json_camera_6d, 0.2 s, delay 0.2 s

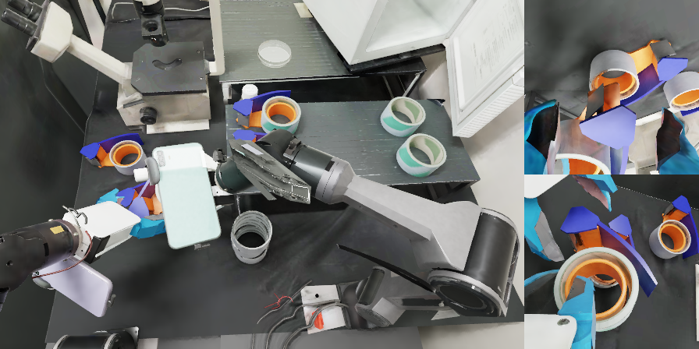R -168 65 598, -65 27 71, -22 -96 16, 17. L -251 73 606, 10 -6 99, -89 -46 6, 82. Camera 714, 7 -47 -88
{"right": {"position": [-0.168, 0.065, 0.598], "rotation": [-0.725, 0.047, -0.687, -0.216, -0.963, 0.162], "gripper": 0.017}, "left": {"position": [-0.251, 0.073, 0.606], "rotation": [-0.451, 0.886, 0.103, -0.887, -0.458, 0.060], "gripper": 0.082}}

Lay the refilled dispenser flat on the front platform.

{"right": {"position": [-0.167, 0.059, 0.597], "rotation": [-0.732, 0.067, -0.678, -0.217, -0.966, 0.138], "gripper": 0.000}, "left": {"position": [-0.257, 0.080, 0.561], "rotation": [-0.451, 0.876, 0.168, -0.889, -0.459, 0.006], "gripper": 0.082}}
